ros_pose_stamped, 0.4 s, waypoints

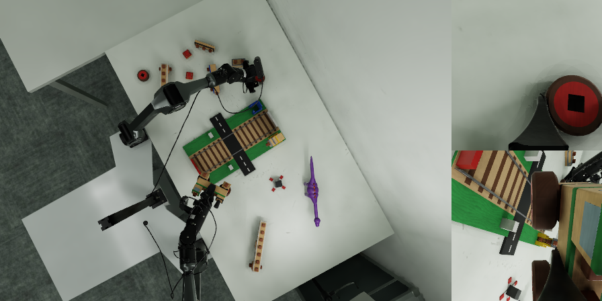R 198 -71 183, 70 50 -51, 37 35 86, 31. L 615 268 19, 62 -17 -77, -27 -96 -1, 51. Camera 294 -5 1331, 2 4 -100, 88 -47 0
right_pose: {position: {x: 0.1980, y: -0.0713, z: 0.1832}, orientation: {x: 0.371, y: 0.785, z: 0.434, w: 0.240}}
right_gripper: {position: 0.0312}
left_pose: {position: {x: 0.6148, y: 0.2677, z: 0.0190}, orientation: {x: 0.931, y: -0.129, z: 0.337, w: 0.043}}
left_gripper: {position: 0.0510}

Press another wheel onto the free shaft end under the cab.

right_pose: {position: {x: 0.1978, y: -0.0709, z: 0.1825}, orientation: {x: 0.374, y: 0.783, z: 0.433, w: 0.244}}
right_gripper: {position: 0.0000}
left_pose: {position: {x: 0.6033, y: 0.2487, z: 0.0673}, orientation: {x: 0.932, y: -0.130, z: 0.337, w: 0.043}}
left_gripper: {position: 0.0103}
